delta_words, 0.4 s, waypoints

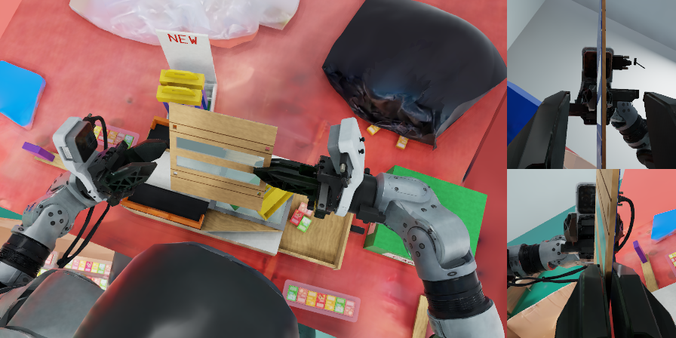R 12 488 122, -97 1 25, 21 54 81, 2. L -123 506 144, 81 -56 15, -22 -53 -82, 36. Camera 788, 0 97 25, 100 0 0

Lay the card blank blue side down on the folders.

R tipaway 0 close 2 L right 31 up 20 away 5 tipaway 0
